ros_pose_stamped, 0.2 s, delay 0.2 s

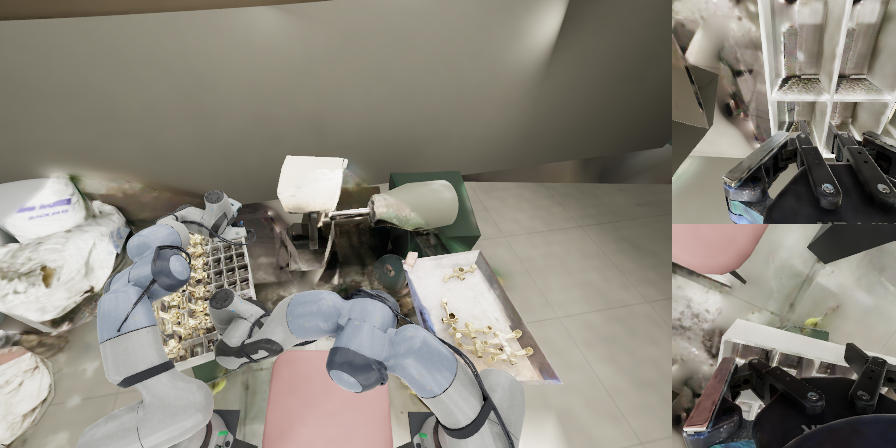R 279 322 555, -5 10 -99, -59 80 12, 88. L 793 462 543, 22 11 -97, -34 94 3, 24. Camera -77 -28 1672, 64 0 -77, 1 -100 1
right_pose: {position: {x: 0.2791, y: 0.3220, z: 0.5545}, orientation: {x: 0.312, y: -0.948, z: -0.057, w: 0.010}}
right_gripper: {position: 0.0880}
left_pose: {position: {x: 0.7931, y: 0.4620, z: 0.5426}, orientation: {x: -0.168, y: 0.978, z: 0.034, w: 0.118}}
left_gripper: {position: 0.0238}

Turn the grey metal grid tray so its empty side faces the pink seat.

right_pose: {position: {x: 0.2804, y: 0.3192, z: 0.5480}, orientation: {x: 0.332, y: -0.941, z: -0.062, w: 0.020}}
left_pose: {position: {x: 0.7833, y: 0.4546, z: 0.5346}, orientation: {x: -0.177, y: 0.975, z: 0.035, w: 0.132}}
left_gripper: {position: 0.0233}
